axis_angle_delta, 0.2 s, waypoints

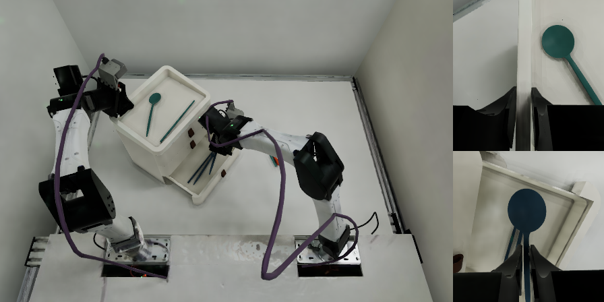R 329 54 98, 51 9 -85, -24 -94 -25, 6. L 392 335 267, 71 -48 -51, -55 -83 1, 16. Camera -182 37 964, 50 -1 -87, 0 -100 2

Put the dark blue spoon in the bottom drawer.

right position: -0.2 2.6 -1.2; rotation: 0.98 0.17 -0.14 3.1; gripper: 0.0
left position: 0.0 0.0 0.0; gripper: 0.0
